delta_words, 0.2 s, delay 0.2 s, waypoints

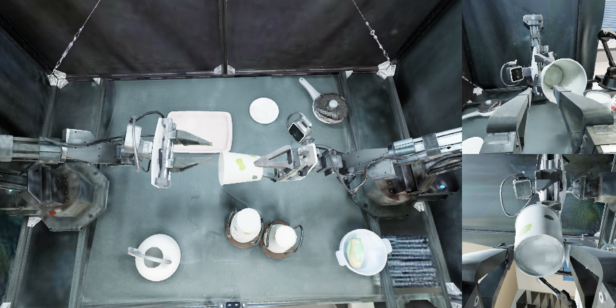R 57 557 172, -98 -17 -4, -17 98 -3, 49. L -46 543 201, 98 -17 -3, -3 1 -100, 26. Camera 838, 1 94 34, 100 -1 0

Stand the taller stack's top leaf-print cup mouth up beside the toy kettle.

R left 1 down 7 away 5 tipaway 1 cw 1 tipright 1 close 5 L right 3 down 2 cw 1 tipleft 1 close 1
